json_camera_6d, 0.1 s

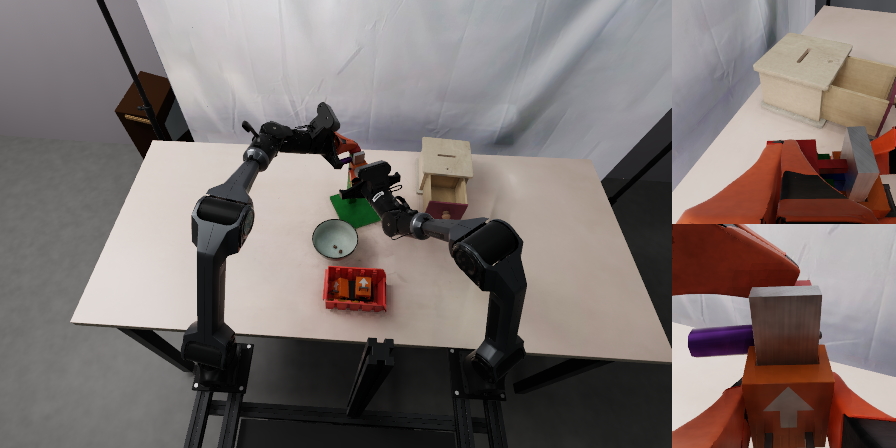R 62 -143 998, -36 -63 69, 93 -30 21, 39. L 37 -207 976, 84 -5 54, 36 79 -49, 0. Camera 943, 2 -54 -84
{"right": {"position": [0.062, -0.143, 0.998], "rotation": [-0.077, -0.719, -0.691, 0.929, -0.303, 0.212], "gripper": 0.039}, "left": {"position": [0.037, -0.207, 0.976], "rotation": [0.406, -0.608, -0.682, 0.363, 0.792, -0.491], "gripper": 0.000}}

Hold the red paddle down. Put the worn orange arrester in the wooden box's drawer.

{"right": {"position": [0.062, -0.155, 0.980], "rotation": [-0.069, -0.703, -0.708, 0.929, -0.304, 0.211], "gripper": 0.000}, "left": {"position": [0.037, -0.207, 0.976], "rotation": [0.406, -0.608, -0.682, 0.361, 0.792, -0.491], "gripper": 0.000}}
